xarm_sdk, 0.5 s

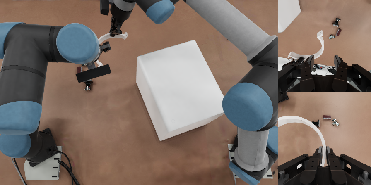R 428 131 370, -4 36 -93, 99 11 0, 8. L 263 188 464, 47 16 -87, -32 95 0, 45. Camera -96 24 1029, 36 0 -93, -1 -100 0
right.set_servo_cartesian([428.4, 131.3, 369.7, 179.9, -21.2, 96.2])
right.set_gripper_position(85)
left.set_servo_cartesian([263.2, 188.1, 464.3, 179.9, 29.9, -161.2])
left.set_gripper_position(445)

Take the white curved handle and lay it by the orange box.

right.set_servo_cartesian([485.6, -11.2, 379.2, 178.8, -17.9, 102.2])
right.set_gripper_position(0)
left.set_servo_cartesian([263.2, 188.0, 464.0, 179.8, 29.9, -161.3])
